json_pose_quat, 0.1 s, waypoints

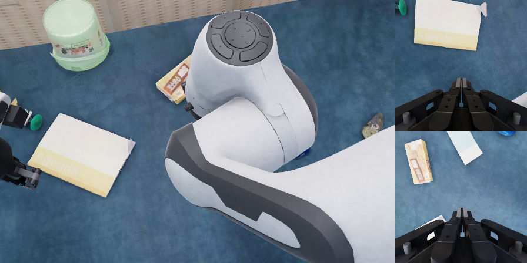R 458 -79 227, 25 5 -97, -89 -39 -25, 1. L 414 242 209, 4 -15 -99, -47 -88 12, 1. Camera 119 3 859, 45 -10 -89, -21 -98 0
{"right": {"position": [0.458, -0.079, 0.227], "rotation": [0.091, -0.829, 0.544, -0.092], "gripper": 0.001}, "left": {"position": [0.414, 0.242, 0.209], "rotation": [0.069, 0.968, -0.240, 0.035], "gripper": 0.001}}

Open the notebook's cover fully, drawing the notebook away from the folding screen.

{"right": {"position": [0.489, -0.041, 0.209], "rotation": [0.105, -0.850, 0.504, -0.111], "gripper": 0.000}, "left": {"position": [0.429, 0.238, 0.183], "rotation": [0.090, 0.987, -0.127, 0.030], "gripper": 0.000}}
